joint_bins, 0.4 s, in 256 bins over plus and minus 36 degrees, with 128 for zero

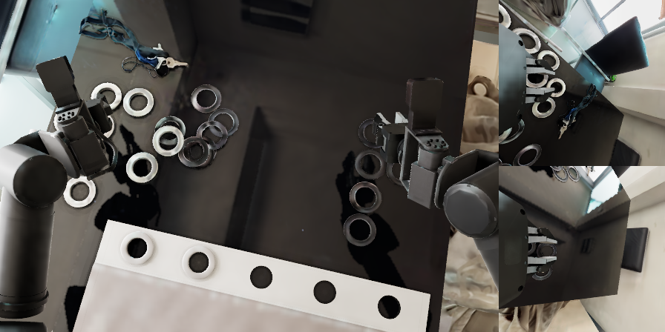R joints -35 -42 39 -100 -76 51 -34, 545 -186 126, 64 18 -75, 28 -96 1, 30. L joints -2 19 11 -111 62 57 58, 464 390 94, 56 36 -75, 54 -84 0, 30. Camera 185 3 968, 25 6 -97, 22 -98 0

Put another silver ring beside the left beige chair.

128 128 128 128 128 128 128 72 124 131 123 110 147 151 137 71
